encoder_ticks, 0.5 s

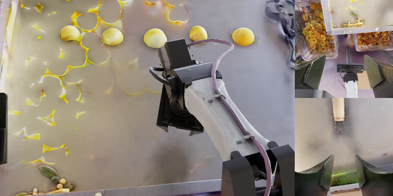R joints 16 126 108 -53 9 25, 460 -90 70, 35 -6 -94, -19 -98 -1, 48. L joints 11 87 110 -88 4 9, 276 258 300, 44 2 -90, 2 -100 -1, 87. Camera -1 1 852, 57 -2 -82, -1 -100 2
2227,3483,3275,1445,2148,2334,48,2179,3033,3299,1052,2096,2155,87

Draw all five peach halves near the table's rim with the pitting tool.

2217,3588,3393,1485,2177,2301,48,2179,3033,3299,1052,2096,2155,87
